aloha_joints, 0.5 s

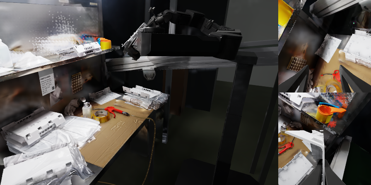R joints -112 44 94 -108 -87 -29 49, 534 -128 544, 79 33 -51, 51 -81 27, 4. L joints 96 -46 -100 101 58 -6 -29, 543 120 392, 66 -53 -54, -74 -35 -57, 51. Camera -25 1170 626, 40 -84 -38, -90 -43 0
[1.683, -0.810, -1.751, 1.756, 1.008, -0.096, -0.506, 0.51, -1.956, 0.762, 1.643, -1.880, -1.515, -0.507, 0.848, 0.04]

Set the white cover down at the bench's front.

[1.714, -0.859, -1.737, 1.760, 0.852, -0.158, -0.349, 0.52, -1.756, 0.700, 1.562, -1.904, -1.502, -0.474, 0.614, 0.00]
